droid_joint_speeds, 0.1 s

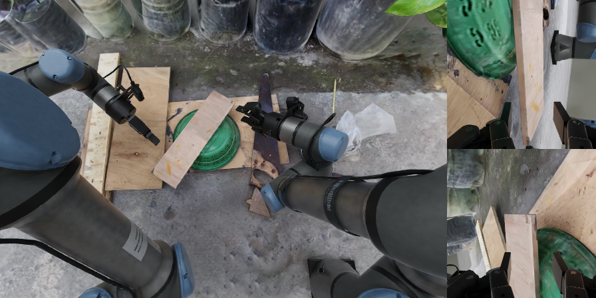R joints -56 -122 -134 45 104 81, 528 -27 112, 56 66 -50, -32 -38 -87, 45. L joints -63 -125 -92 -120 68 80, 435 262 102, -60 -71 -37, -23 -29 93, 44. Camera 211 31 704, 31 1 -95, 0 -100 -1

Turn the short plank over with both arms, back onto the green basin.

[0.01, -0.13, 0.11, 0.01, 0.03, -0.02, 0.49, -0.01, 0.05, -0.15, 0.11, -0.02, -0.01, 0.50]
